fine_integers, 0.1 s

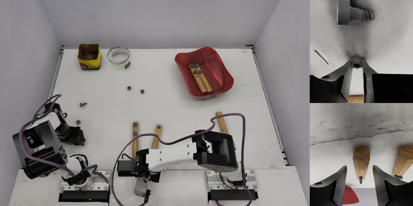R 91 24 37, 25 -8 -96, 22 98 -2, 47. L 170 355 14, 1 0 -100, 99 -16 2, 19. Camera -164 18 978, 49 0 -87, -1 -100 0
9113,2449,3709,3094,28634,-736,4686,17018,35452,1403,23828,20280,139,1888

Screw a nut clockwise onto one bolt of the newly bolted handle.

9115,2717,2925,3118,28669,-587,4780,16617,35451,1303,24003,20248,-70,0
